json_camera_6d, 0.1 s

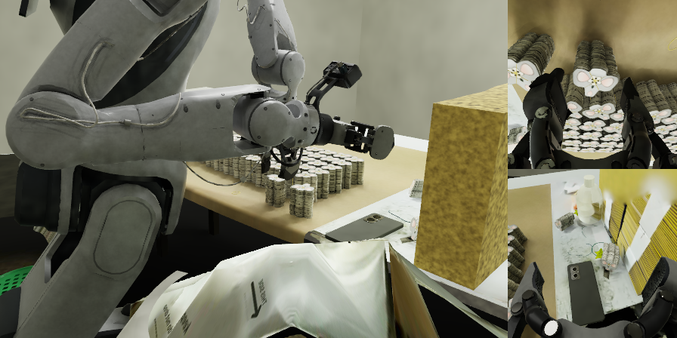R 220 -60 891, 86 8 50, 46 26 -85, 121. L 54 8 1124, 0 95 32, -76 -21 61, 58. Camera 439, 0 -95 -31
{"right": {"position": [0.220, -0.060, 0.891], "rotation": [0.198, -0.961, -0.191, 0.464, 0.263, -0.846], "gripper": 0.121}, "left": {"position": [0.054, 0.008, 1.124], "rotation": [-0.645, 0.245, -0.724, -0.764, -0.206, 0.611], "gripper": 0.058}}

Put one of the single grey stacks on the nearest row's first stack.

{"right": {"position": [0.220, -0.060, 0.891], "rotation": [0.198, -0.961, -0.191, 0.464, 0.263, -0.846], "gripper": 0.121}, "left": {"position": [0.052, 0.028, 1.130], "rotation": [-0.642, 0.242, -0.728, -0.767, -0.207, 0.607], "gripper": 0.058}}
